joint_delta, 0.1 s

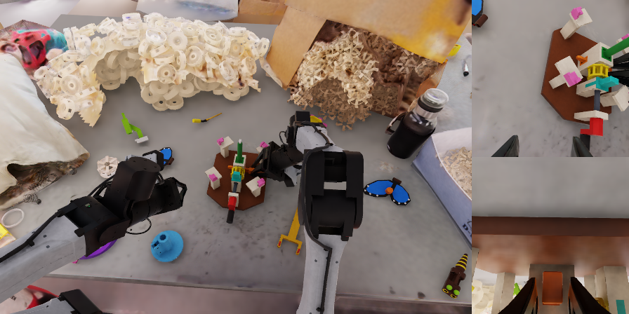R joints 3 133 100 -50 -42 97, 455 -93 39, 6 67 -74, -100 4 -4, 24. L joints -29 62 39 -20 -7 -43, 294 91 155, 70 -25 -67, 10 -89 44, 37. Camera -48 -95 761, 60 7 -80, 12 -99 0

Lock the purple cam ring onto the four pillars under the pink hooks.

R484479513443496470501 L536475489408508611499
